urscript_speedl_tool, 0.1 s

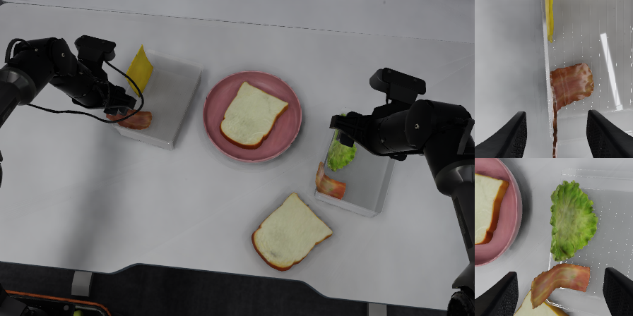R 212 755 338, -19 93 32, 95 26 -19, 64. L -246 836 448, 22 97 15, 92 -15 -36, 46. Camera 923, 0 93 37, 100 0 0

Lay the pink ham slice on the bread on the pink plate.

speedl(in_tool([0.000, 0.000, 0.000, 0.00, 0.00, 0.00]), a=5) # right
rq_move(90) # right
speedl(in_tool([0.000, 0.000, 0.000, 0.00, -0.02, -0.06]), a=5) # left
rq_move(253) # left
